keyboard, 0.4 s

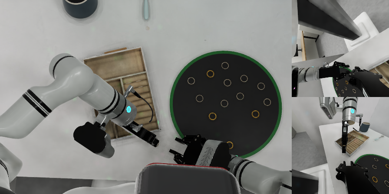R 78 1014 82, -58 75 32, 45 -3 89, 25. L 18 1004 94, 56 78 -29, -66 63 42, 1. Camera 1067, 0 98 20, 100 0 0

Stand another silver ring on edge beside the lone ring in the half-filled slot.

R> d54 f2 w22 k2 e2 l7 x1 L> a11 r7 w21 i6 e7 j5 x1
